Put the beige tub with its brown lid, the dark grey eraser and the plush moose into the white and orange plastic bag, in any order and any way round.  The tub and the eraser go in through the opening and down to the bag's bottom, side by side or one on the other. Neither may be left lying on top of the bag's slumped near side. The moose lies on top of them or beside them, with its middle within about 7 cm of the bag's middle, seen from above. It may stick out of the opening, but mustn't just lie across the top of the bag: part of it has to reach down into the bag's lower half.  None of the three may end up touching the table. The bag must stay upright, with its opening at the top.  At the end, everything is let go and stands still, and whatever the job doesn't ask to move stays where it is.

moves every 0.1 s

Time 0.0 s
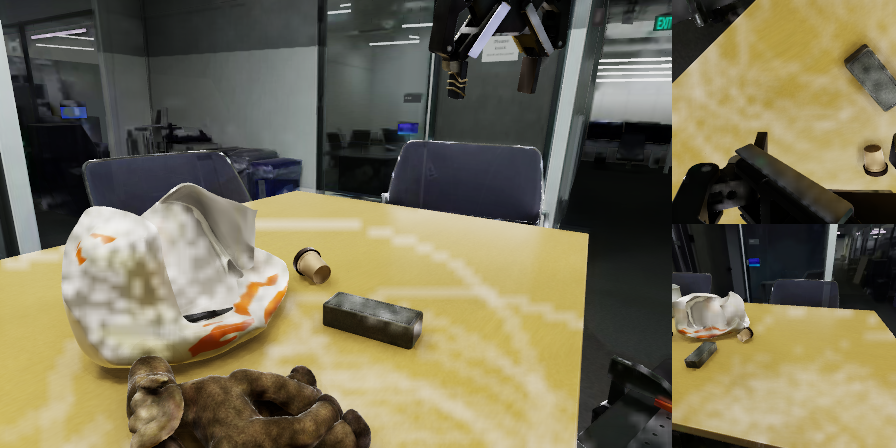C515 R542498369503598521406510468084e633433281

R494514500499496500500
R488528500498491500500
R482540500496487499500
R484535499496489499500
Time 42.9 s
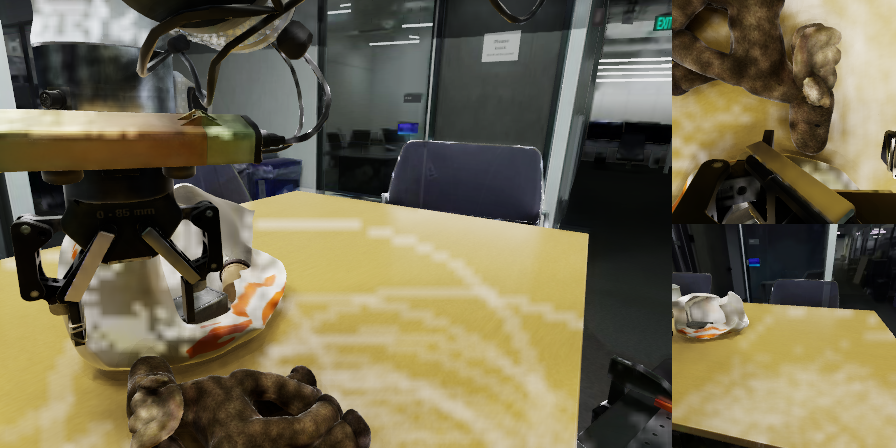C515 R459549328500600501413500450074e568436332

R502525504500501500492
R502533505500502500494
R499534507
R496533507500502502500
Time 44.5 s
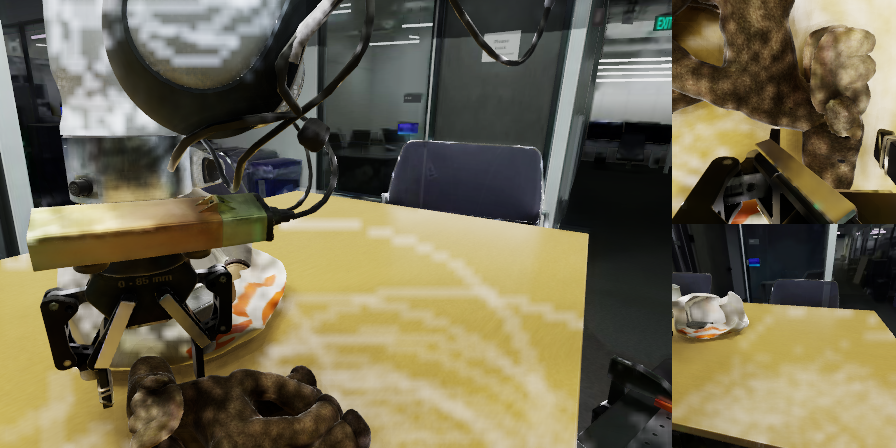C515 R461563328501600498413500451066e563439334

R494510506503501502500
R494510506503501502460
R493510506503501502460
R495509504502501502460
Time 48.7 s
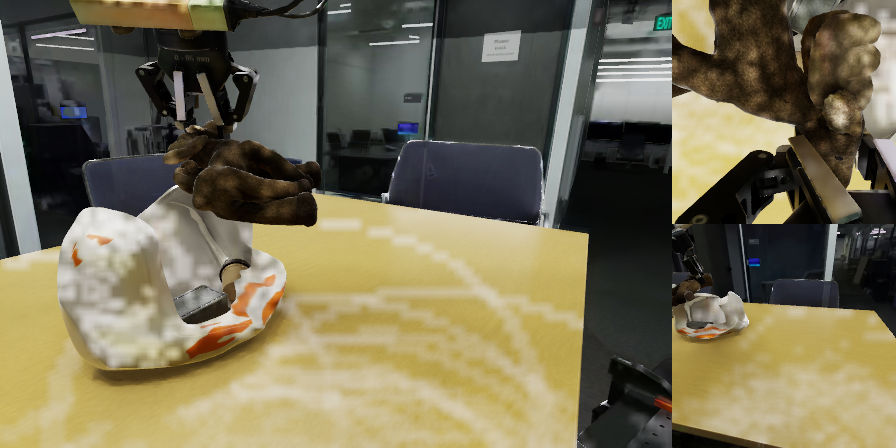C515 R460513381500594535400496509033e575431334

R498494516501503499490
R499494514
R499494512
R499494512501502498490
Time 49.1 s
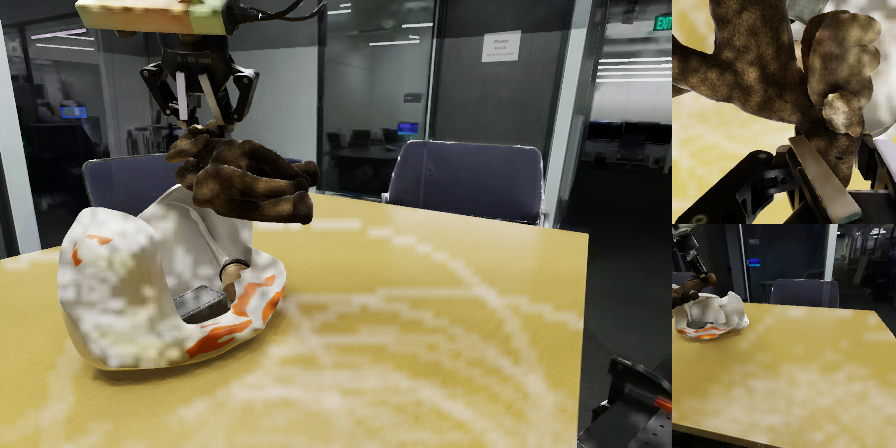C515 R459513385500593536401496511033e574432335

R499494513
R499494510
R500495507
R500495505
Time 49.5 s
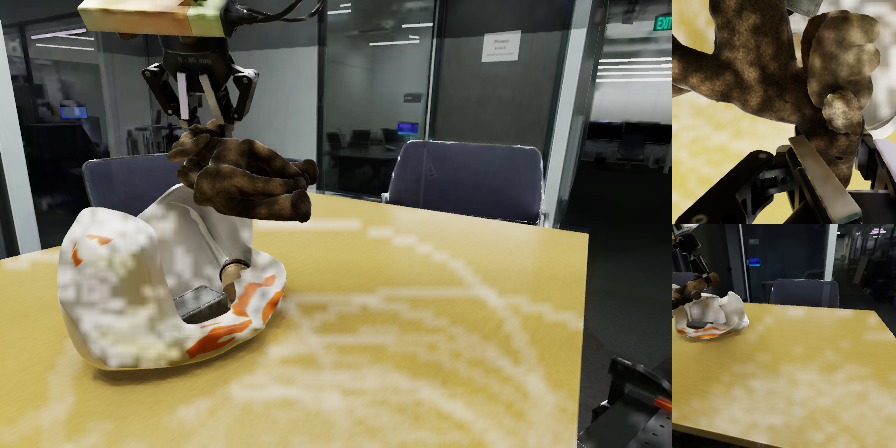C515 R459513387500593537401496512033e573433336

R501495503
R501495503
R501495503
R500495502
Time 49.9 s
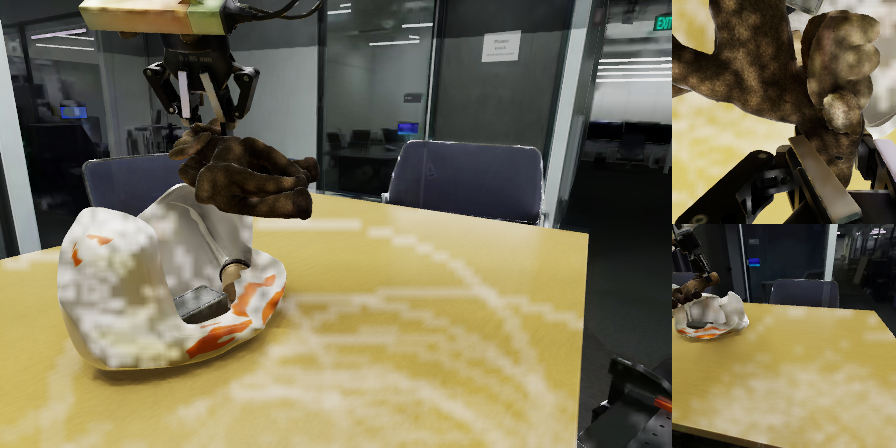C515 R459512388502593537401497512033e573433336

R499497501
hold
hold
hold
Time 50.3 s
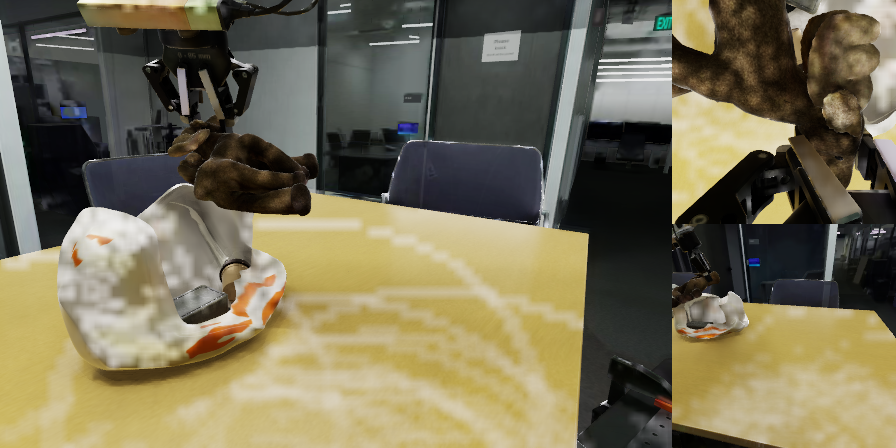C515 R459512388502593537401497513033e573433337

hold
hold
hold
hold
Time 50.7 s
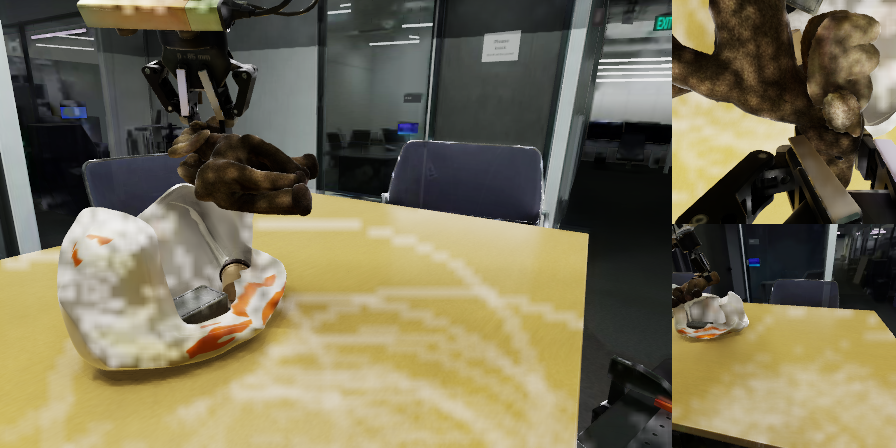C515 R459512388502593537401498512033e572434337

R496513501
R491527502
R485541502
R485536502
R481538503
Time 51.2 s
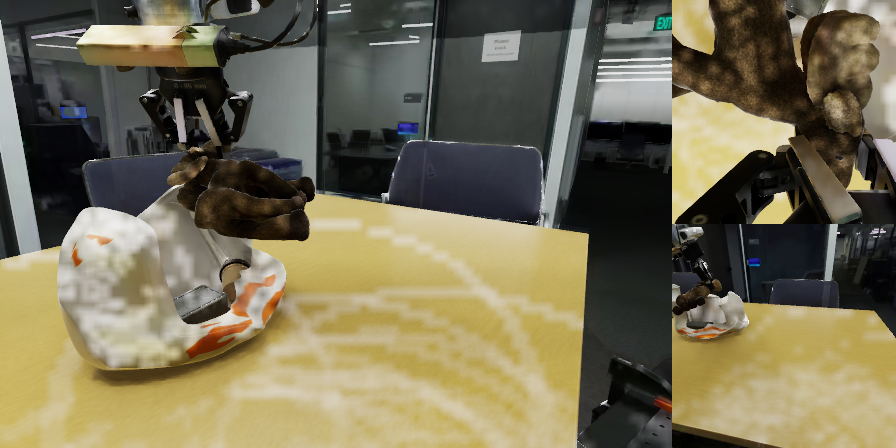C515 R457521389504593536401500511033e569436339

R478538504501502503490
R479532504501502503490
R478532505501502503490
R478530504501502503490
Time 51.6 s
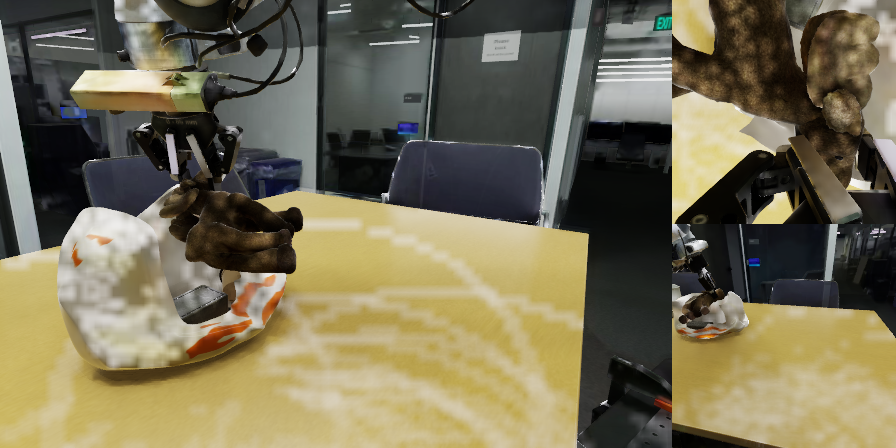C515 R453531390504593536401500511033e564441341

R481522503501502503490
R482520503501502503490
R483517503501502503490
R485513502502501503490
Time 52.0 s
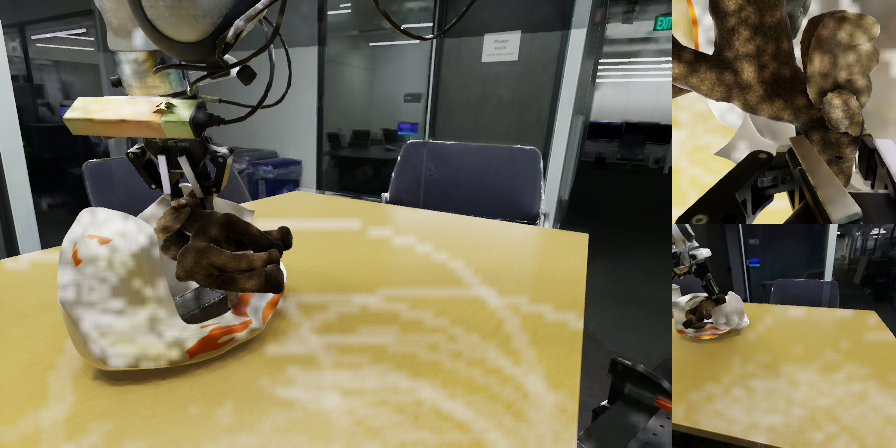C515 R450538391504593535401500511033e560445343

R486512502502501503490
R487512501502501503490
R489509500502502503490
R489509501502502503490
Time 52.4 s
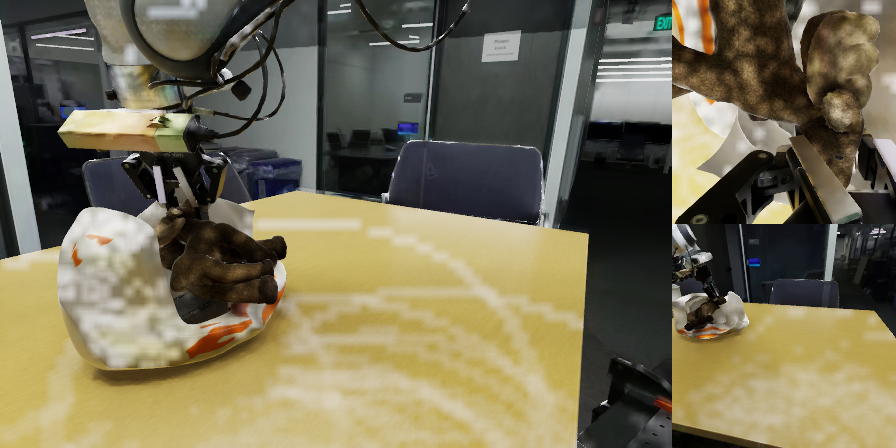C515 R448541391503593535401500511033e558447344

R490508501502502503490
R491506501502502503490
R491506501502501502490
R491506501502501502490
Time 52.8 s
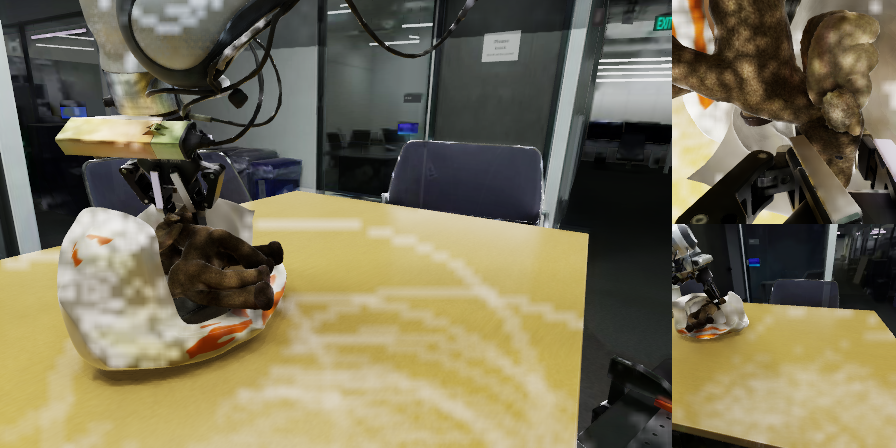C515 R447542391503594535401499511033e557448344

R492505501502501502490
R492505501502501502490
R493504501502501502490
R493504500502501502490
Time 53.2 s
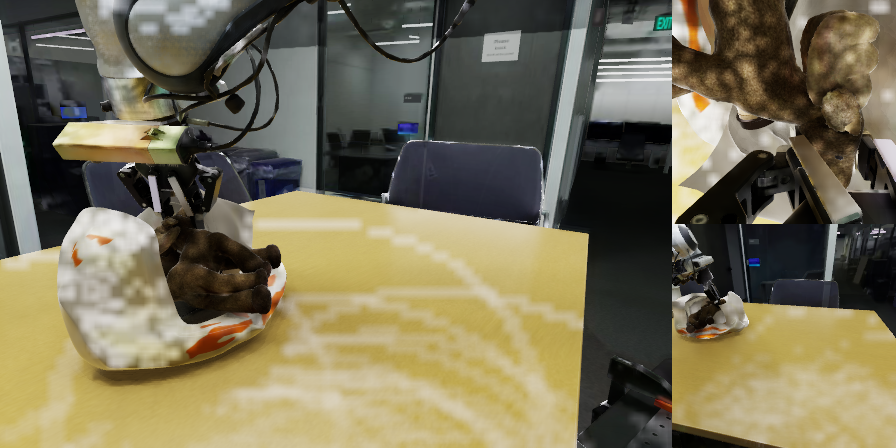C515 R446544391503594535401499511033e556450344

R494503500502501502523
R494502500502501503523
R495501500502501503523
R495501501502502503516
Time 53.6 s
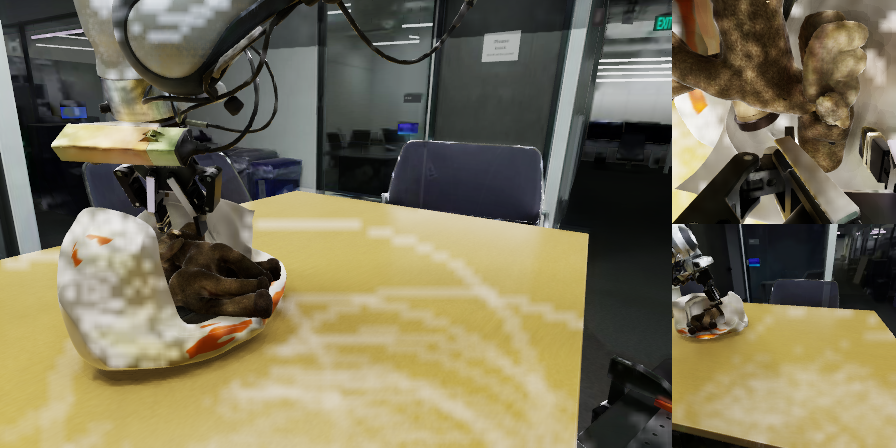C515 R445544391503594535401499511051e556450344

R496501501502502502508
R497501500
R498501499
R499501499
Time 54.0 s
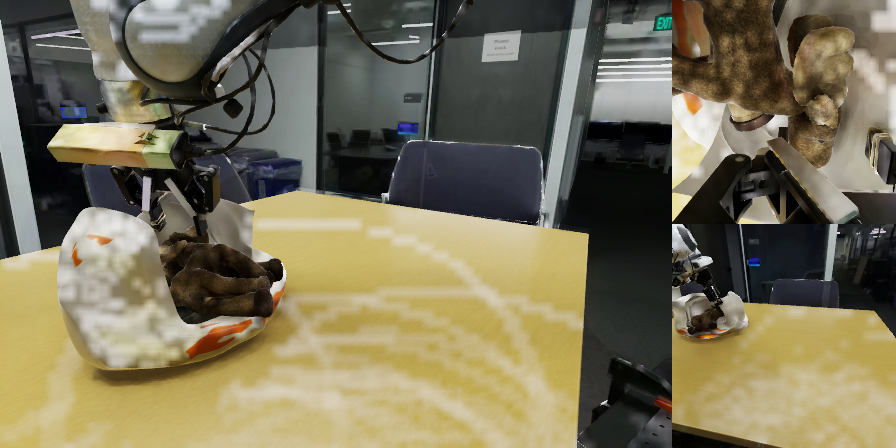C515 R444544391502593537401497512056e555450343

hold
hold
hold
hold
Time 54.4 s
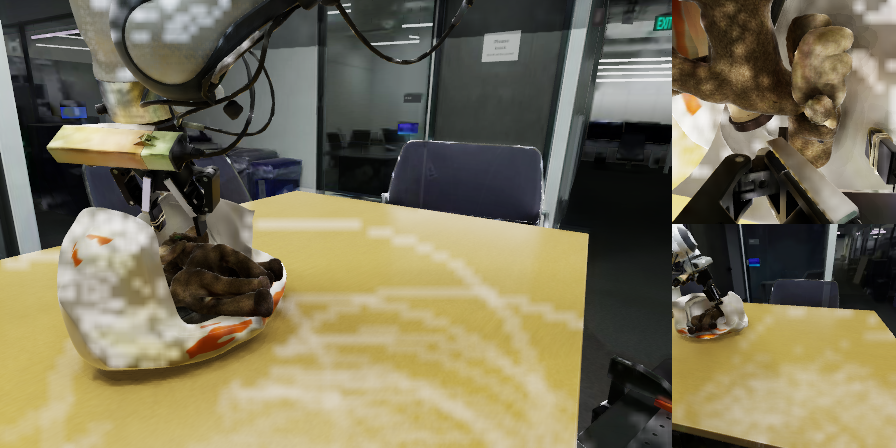C515 R444544392502593537401497513056e555450343

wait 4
R500484493
R500466486
R500450480500500500529
R502438474499500499529
R505433471499500499526
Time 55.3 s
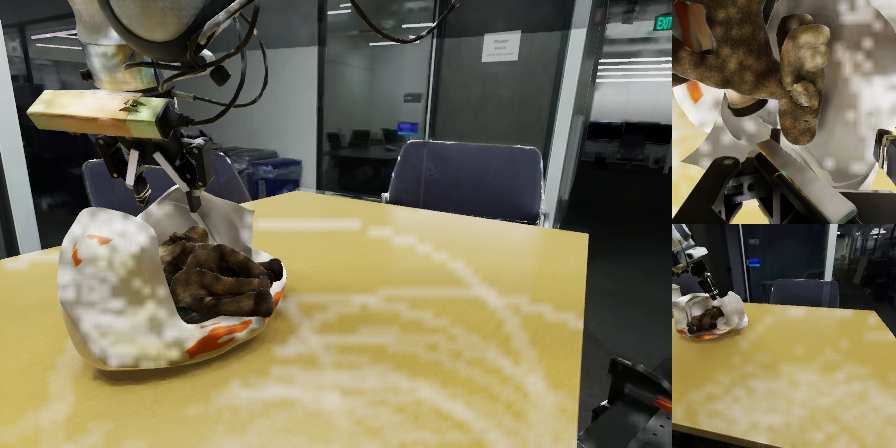C515 R442533388500592539401495512070e557447341

R506434470498500498518
R507454478497500498510
R507474485497500498500
R507490491497499497500
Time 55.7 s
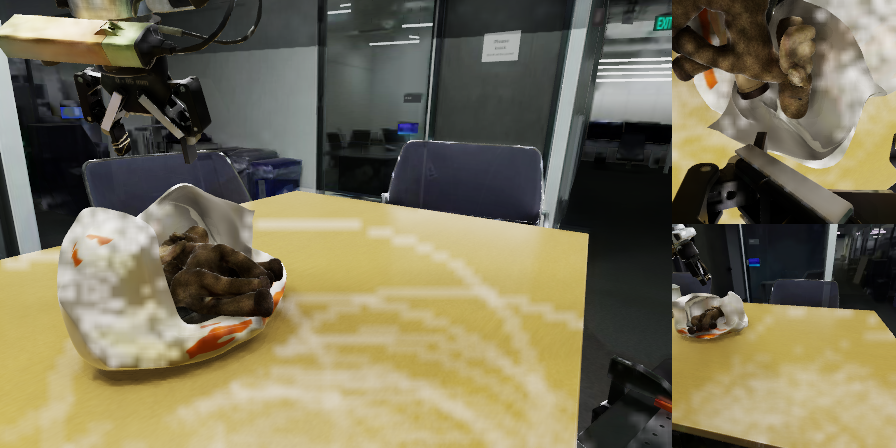C515 R442519383500592539401494513084e560444338

R507499494497499497500
R506499495497499497500
R506499494497499497500
R504499495497499498500
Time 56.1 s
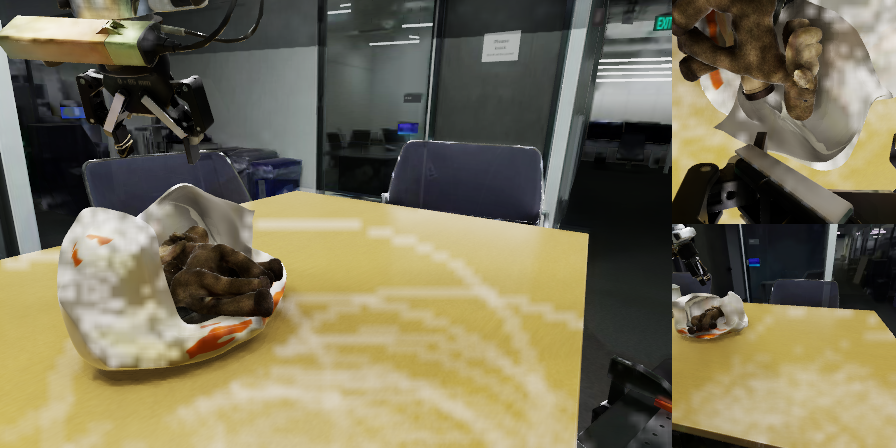C515 R444519382501592538401496513084e560444338

R502498496
R501497498
R501497499
R501498500
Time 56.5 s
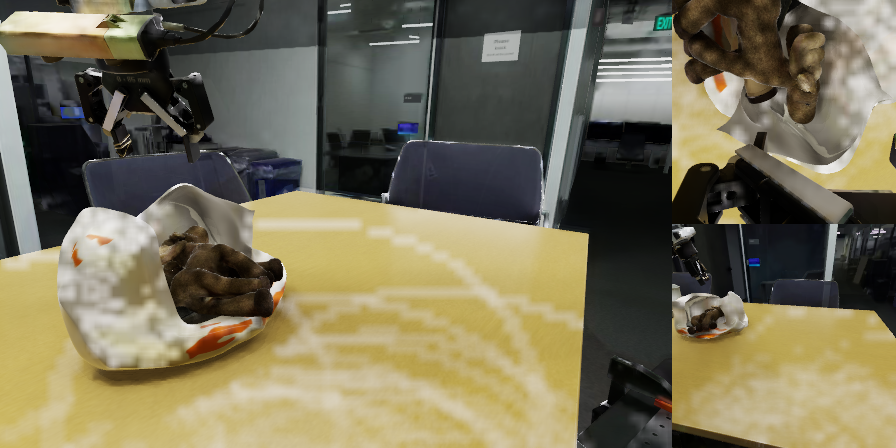C515 R444519381502593537401497512084e560444338

hold
hold
hold
hold
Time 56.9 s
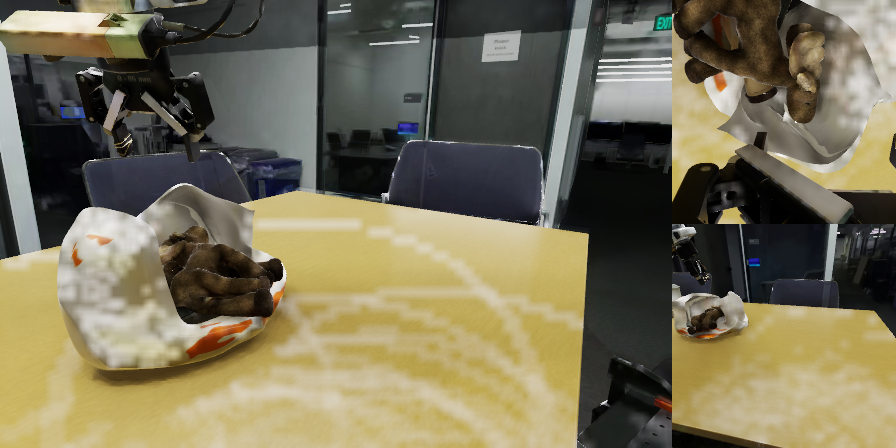C515 R444519382502593537401497512084e560444338

hold
hold
hold
hold
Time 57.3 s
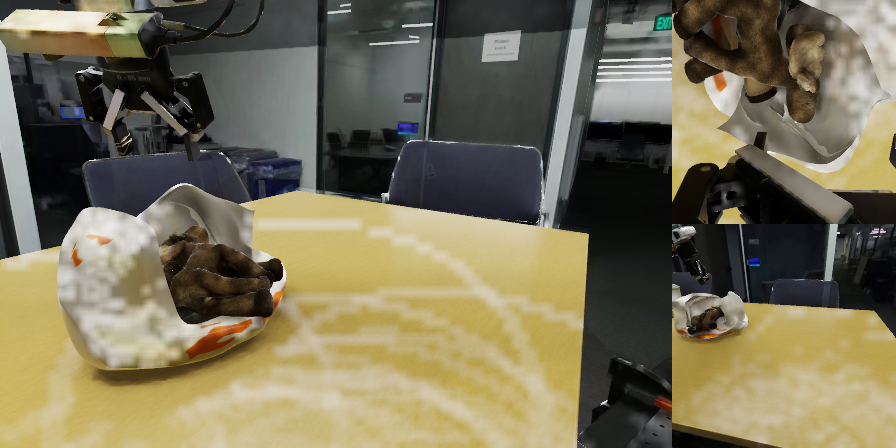C515 R444519382502593537401497512084e560444338

hold
hold
hold
hold
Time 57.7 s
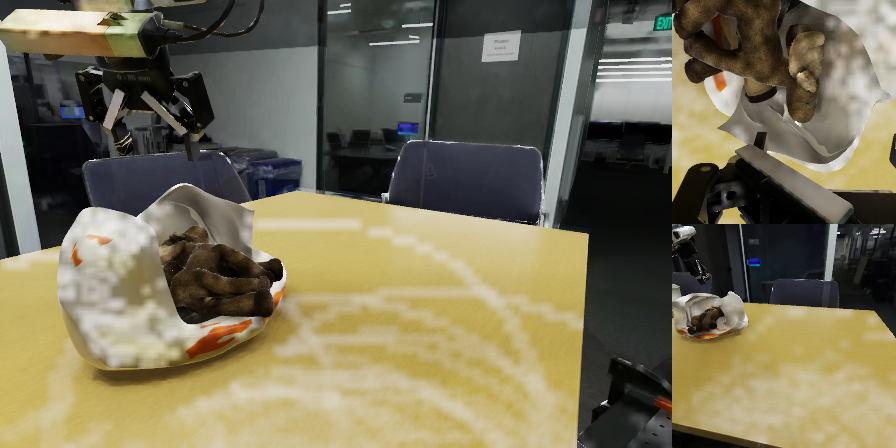C515 R444519382502593537401497512084e560444338

hold
hold
hold
hold
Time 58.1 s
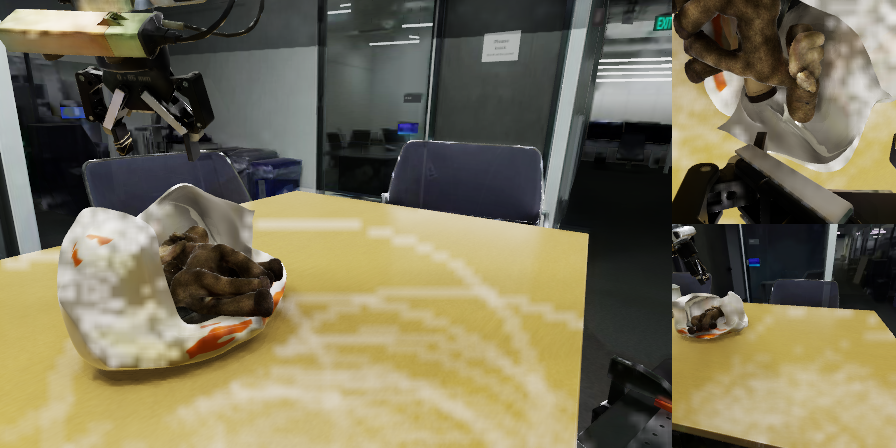C515 R444519382502593537401497512084e560444338

done
